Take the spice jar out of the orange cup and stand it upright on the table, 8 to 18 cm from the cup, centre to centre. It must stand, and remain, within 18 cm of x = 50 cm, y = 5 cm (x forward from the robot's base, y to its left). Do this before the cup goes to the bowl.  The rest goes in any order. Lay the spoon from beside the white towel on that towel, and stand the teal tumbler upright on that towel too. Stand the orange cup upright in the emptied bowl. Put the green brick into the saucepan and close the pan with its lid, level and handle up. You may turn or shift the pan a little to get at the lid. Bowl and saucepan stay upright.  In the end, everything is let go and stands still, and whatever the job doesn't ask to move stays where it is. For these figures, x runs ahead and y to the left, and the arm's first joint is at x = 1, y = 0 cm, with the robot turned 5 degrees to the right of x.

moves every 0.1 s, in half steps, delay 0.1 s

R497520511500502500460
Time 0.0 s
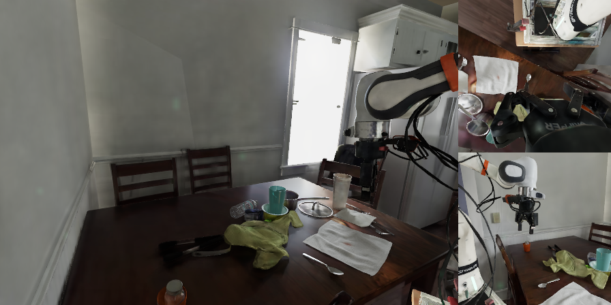C512 R603567408505599489438495422088e649473309

R491540521503504501460
R485564532504508503460
R485578540504510503467
R484586542503512501477
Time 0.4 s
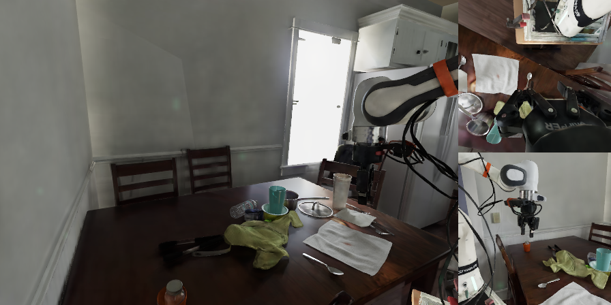C512 R602572410504599491437496422060e647472312

R482586543504514500487
R480586544504514500500
R477584543503514501500
R477584543504514503500
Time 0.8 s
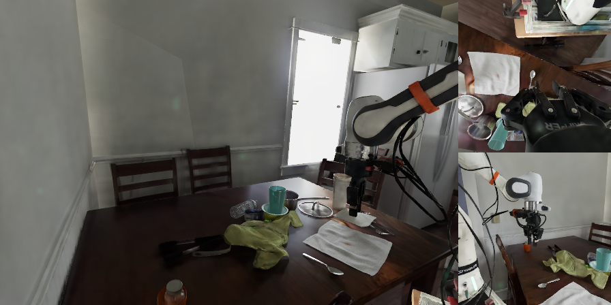C512 R600584416504600493433497425041e641468321

R476584544504514503500
R478584545504514503500
R477586543503514501500
R478586545503514501500
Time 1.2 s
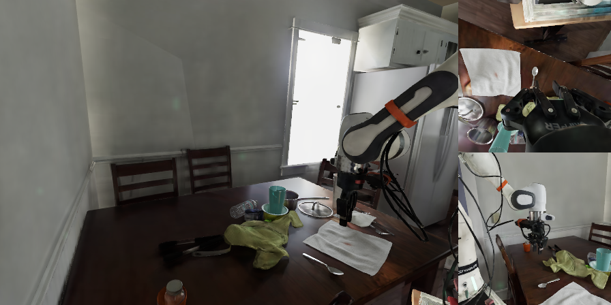C512 R597596422502600495430498429041e633466332

R480586549503514501500
R480584553504512500500
R483576554504510500500
R488560547504506498500
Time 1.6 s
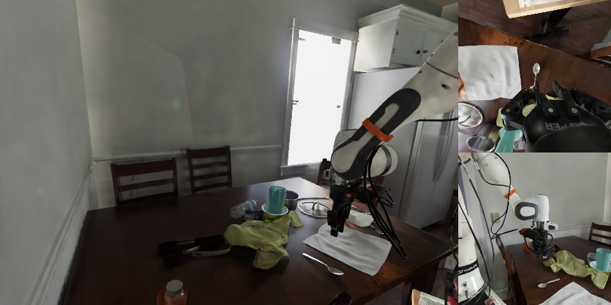C512 R594609427500600497425498434041e623466344

R490550541502504499500
R491542539503504501500
R492534536
R492526529
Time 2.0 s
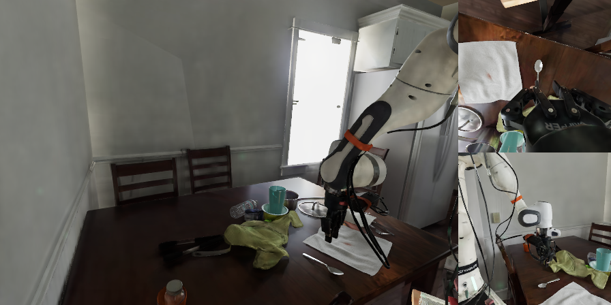C512 R593617431501600498423499437041e614468353

R492522524
R491520523503500501500
R489518522
R491518521
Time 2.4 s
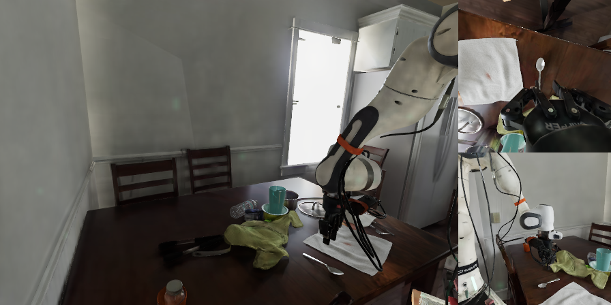C512 R593620433501600498422500438041e610470357

R490518519503500501500
R492518520
R493514517
R495508516
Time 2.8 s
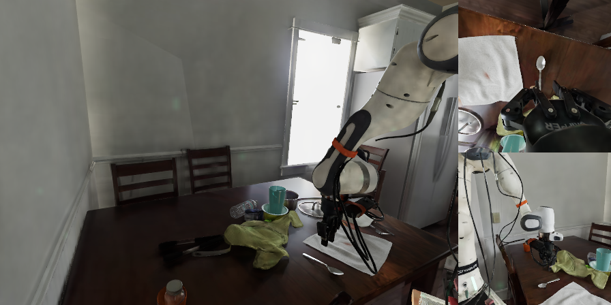C512 R592622434501600499421500438041e608471359

R496504513
R496500513
R495500512
R495500512
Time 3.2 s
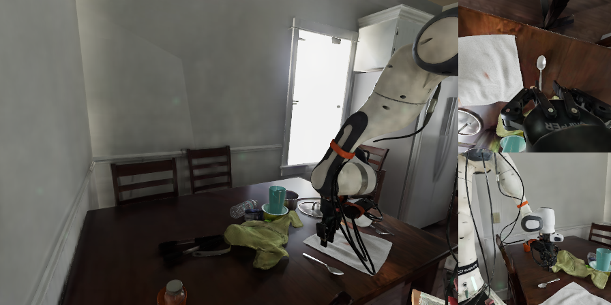C512 R592623435501600499421500438041e606472360

R497500508
R498502505
hold
hold
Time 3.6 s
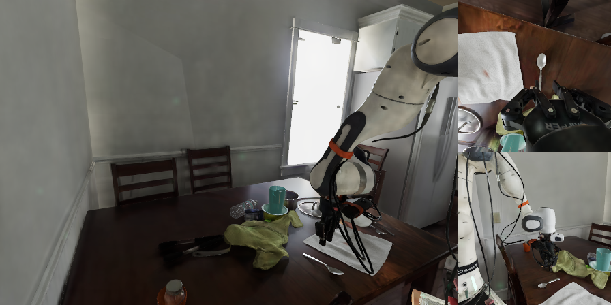C512 R591623436500600500422500438041e606472360

hold
hold
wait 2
R499520503
R498544505
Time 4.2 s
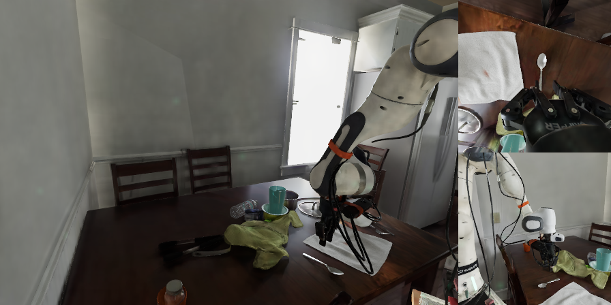C512 R591624436500600500422500438041e605472361

R497570508
R499584512
R499572512
R502566512
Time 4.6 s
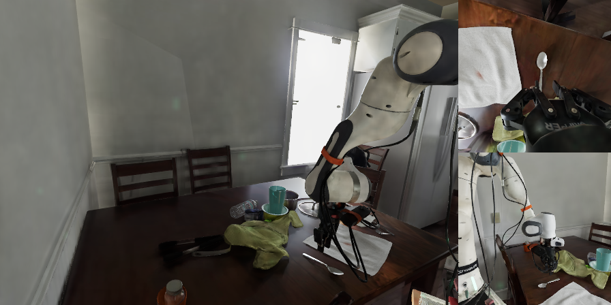C512 R591633437499600500422499438041e601476367

R500554513
R499546512
R500534509
R499530507
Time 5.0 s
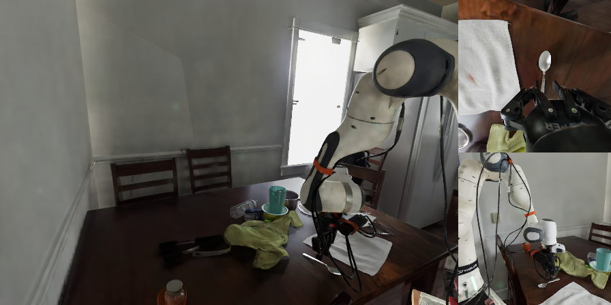C512 R591640437500600499422500438041e597481374

R498524505
R500522504
R500522504
R500516504
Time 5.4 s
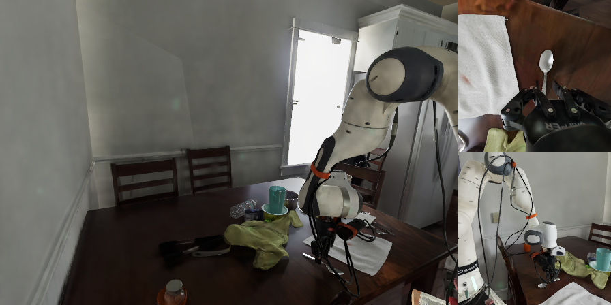C512 R590644438500600499422500438041e596484377

R500516504
R499518503
R499514503
R501510502
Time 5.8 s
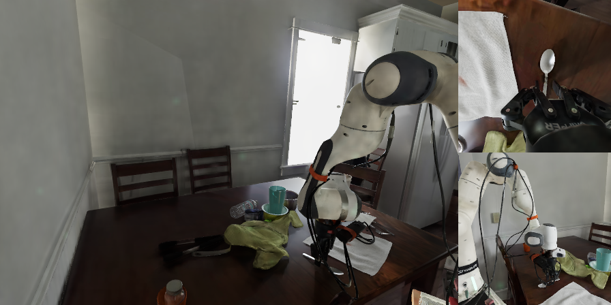C512 R590646438500600499422500438041e595485379

R502506504
hold
hold
hold
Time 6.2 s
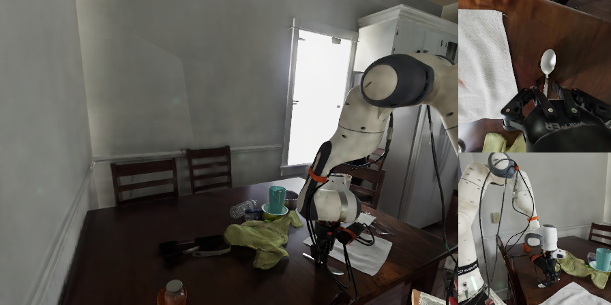C512 R591647438500600499422500438041e595486380

hold
R500500500500502500460
R500500500500502500460
R500500500500502500462
R500500500500500500472
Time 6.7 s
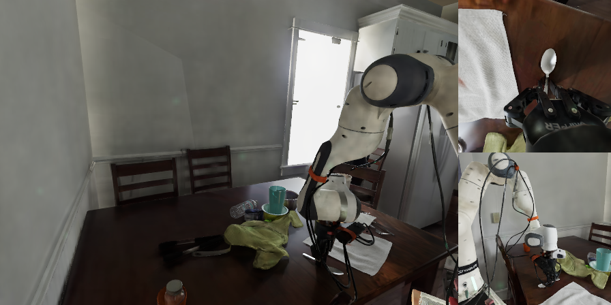C512 R591647438500600500422500438023e595486380

R500500500500500500482
R500500500500500500491
R500500500500500500491
R500500500500500500491
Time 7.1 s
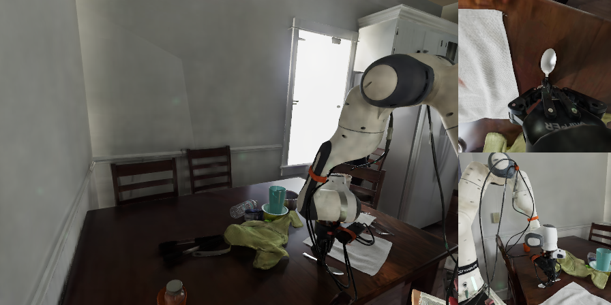C512 R591647438500600500421500438009e595486379

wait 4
R500478500
R500456500
R499440498
R499428494
R496440484
R498456474
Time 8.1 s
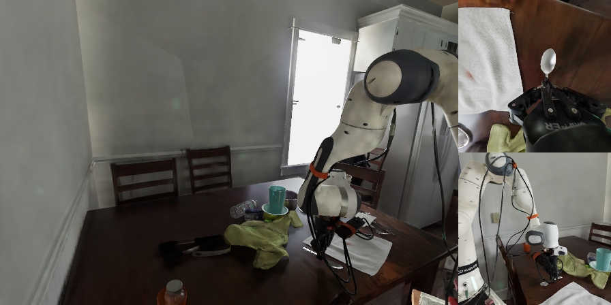C512 R591642442500600502422502438009e596484377

R499472469494502501491
R502482470493502499491
R503484471495502498491
R502484474495502498491
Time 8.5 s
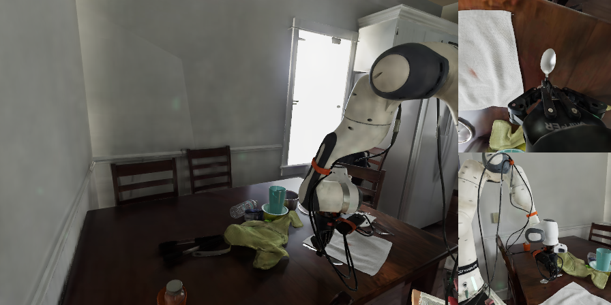C512 R590639441500600502422501438009e597482375

R500484478
R499486485
R498490492
R501496497
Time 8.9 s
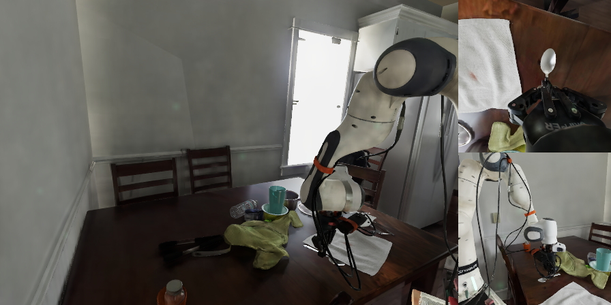C512 R590638438500600500421500438009e597480372

hold
R502504504
R500504504
R500504504
R500504504
R500504504
R500504504
R500504504
R500504504
R517504520
R535504533
R554504551500496500491
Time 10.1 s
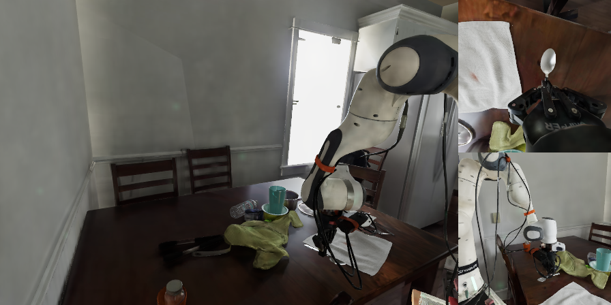C512 R591637438500600500421500439009e598480372

R567504560
R573504566498492501491
R574504568498492501491
R569506568498492501491
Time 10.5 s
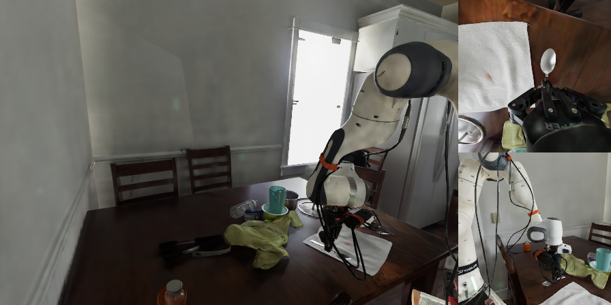C512 R601637446500600501421501439009e601481376

R566506567498490501491
R565508565498490501491
R565508565498490501491
R565508565498490501491
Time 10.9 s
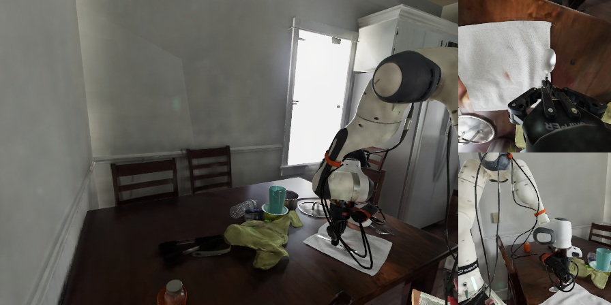C512 R611636455500600501422501437009e604483380

R566508567498490501491
R566508567498490501491
R566508567498490501491
R565516565498490501491
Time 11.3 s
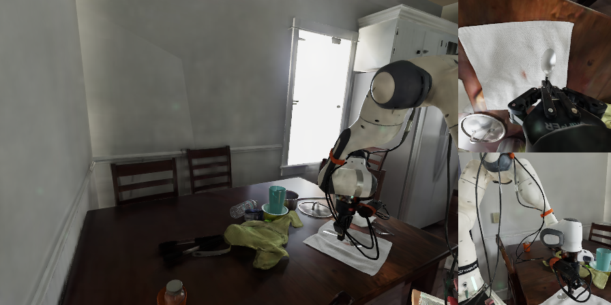C512 R622636464501600500423501436009e608486385

R559520562498492501491
R544522549498492501491
R532530540498492501491
R522534534499492503491
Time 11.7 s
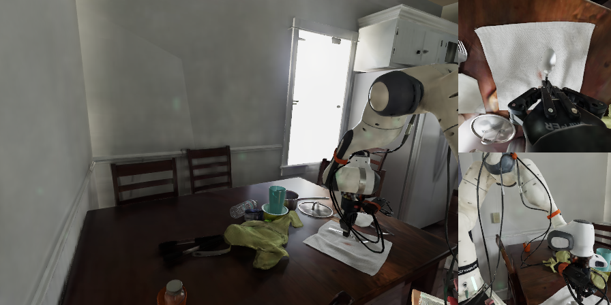C512 R631637471501600500424501435009e611490390

R517536527499492503491
R510532524499494503491
R507530521500494504491
R503528519500496504491
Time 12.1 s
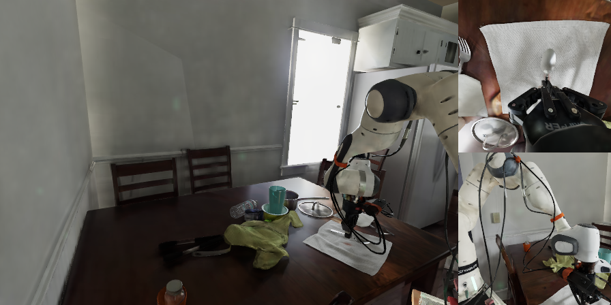C512 R635641474502600500425502434009e612494394

R500526518500496504491
R499524516500496504491
R498524514501496506491
R498526514501496506491
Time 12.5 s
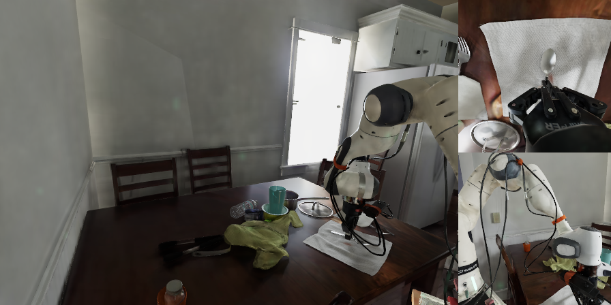C512 R636643475503600499425502434009e612496396

R496520513501496506491
R495516512501496506491
R492512511501496506491
R491510509501496506491
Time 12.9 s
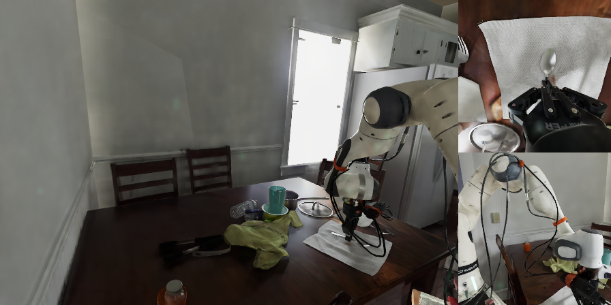C512 R637645476503600499425501434009e613498397

R491508509501496506491
R490508507501496506491
R492508506501498506491
R496506505
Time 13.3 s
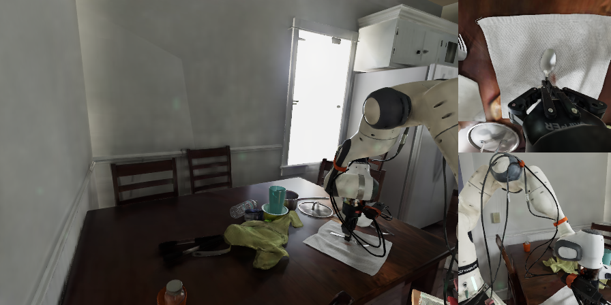C512 R636646476501600499426500433009e613498397

R496504502501500502529
R498502501500500500529
R497502499500500500528
R497500499500500500518
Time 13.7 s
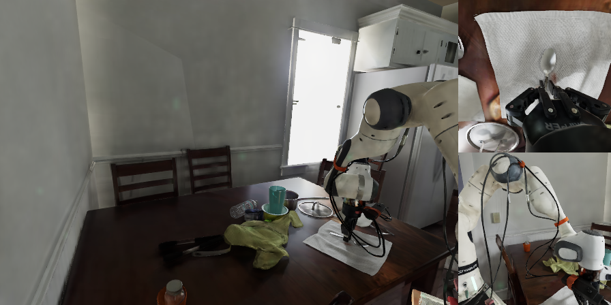C512 R636646477500600500426500433024e614499398

R499500498500500500509
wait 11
R498472501
R498444501
R481418507502502499500
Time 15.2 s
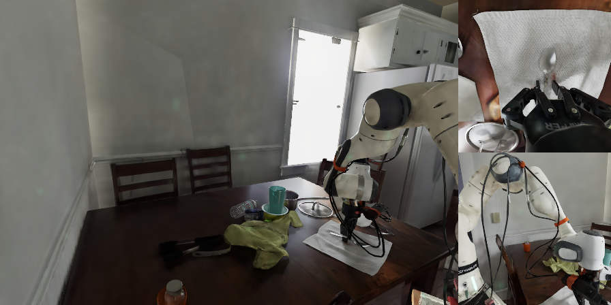C512 R635645477500600500426500433038e613497397

R466396513502504499500
R447400516504508498500
R437412517504512498500
R434428516504514498500
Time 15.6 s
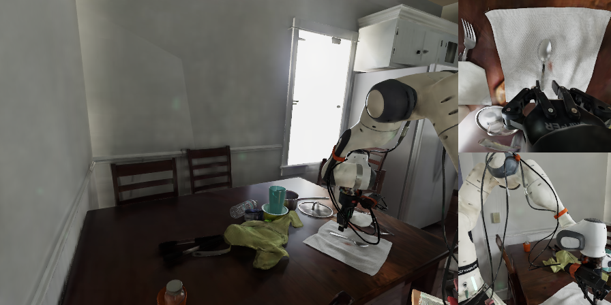C512 R629632482498600503425501434038e611493392

R436438515503514496500
R439442518503514496500
R440442522502516495500
R440440527503516496500
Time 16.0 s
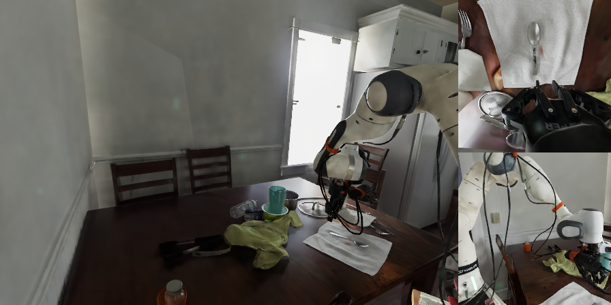C512 R617624486497600506422502438038e607489388

R439440530503516496500
R440440531503516496500
R441440530502516495500
R442440532503516494500
